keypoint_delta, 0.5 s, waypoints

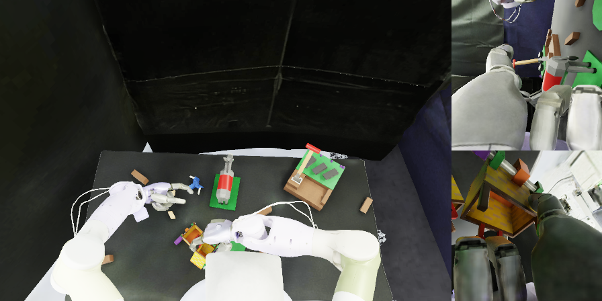R -69 1163 210, -39 81 -44, 81 6 -59, 48, tips -45 -74 198, -43 -132 196, -18 -81 94, 4 -77 91, 19 -89 78. L -142 1120 395, 91 10 -40, 19 75 63, 83, tips -56 56 197, -55 153 196, -19 77 97, 5 76 97, 19 85 80. Camera 1285, 1 88 48, 100 -1 0

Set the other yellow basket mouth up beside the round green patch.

R515513492568540541551538585t500500500i500500500 L500500500501504503499497497t500500500i500500500
